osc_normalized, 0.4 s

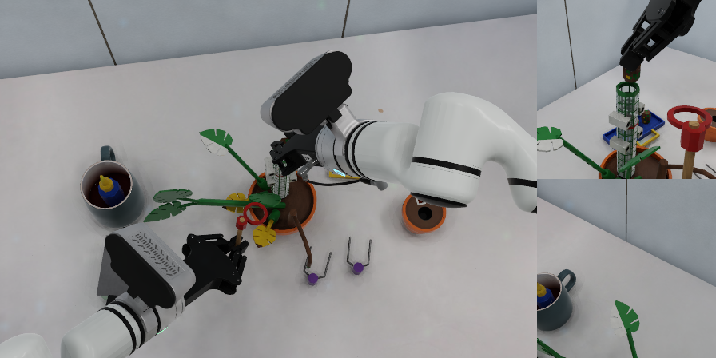R 447 -38 238, 45 34 -83, 62 -79 1, 18. L 340 35 165, 53 -63 -57, -76 -65 1, 5. Camera 102 23 1030, 35 -4 -94, -11 -99 0

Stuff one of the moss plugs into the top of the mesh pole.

[-0.003, 0.023, -0.004, 0.000, 0.002, 0.022, 1.00, -0.002, -0.001, -0.001, 0.000, 0.000, 0.000, 1.00]
